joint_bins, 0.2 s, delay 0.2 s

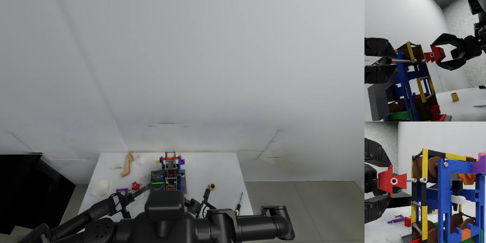R joints -15 -91 87 -160 -115 -26 24, 208 -18 236, 46 89 -1, -1 0 -100, 60. L joints -91 108 -134 -142 -63 -5 38, 263 116 233, 47 -87 15, 34 1 -94, 15. Camera -91 -56 1232, 67 -3 -74, -2 -100 2

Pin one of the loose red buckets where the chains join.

127 131 127 129 128 125 125 47 128 128 128 128 128 128 128 0
